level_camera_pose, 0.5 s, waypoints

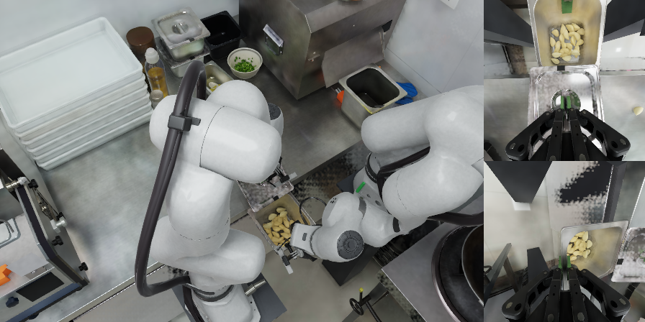R 173 1266 501, -26 89 38, -50 -46 73, 12. L 68 1180 678, 1 100 1, -83 1 -56, 8. Camera 1233, 0 85 53, 100 0 0
R543816375474589538450454573012 L517795420501600501417501444008

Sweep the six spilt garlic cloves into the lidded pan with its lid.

R543816375474589538450454573000 L512788424500600501419500441000
